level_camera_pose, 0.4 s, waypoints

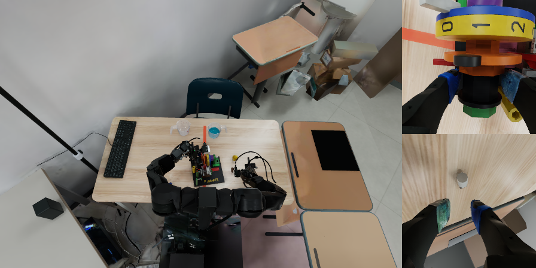R 340 1215 453, 39 79 47, -16 -44 88, 22. L 19 1176 502, 42 90 6, 17 -2 -99, 44. Camera 1268, 2 87 50, 100 -2 0
R585804363539579547484456588022 L505794375542590506517498401044

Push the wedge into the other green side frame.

R588813369540579546486456589023 L505794375542590506517498401000
